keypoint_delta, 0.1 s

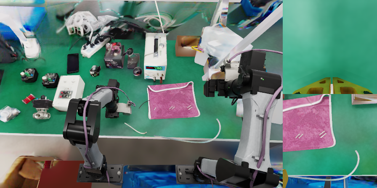R 315 580 359, 0 89 46, 100 1 -2, 94. L -152 875 384, 0 100 0, 6 0 -100, 2. Camera 887, 0 86 51, 100 0 0

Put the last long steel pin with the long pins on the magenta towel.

R500500500495500500504500500 L500500500500500505500500496
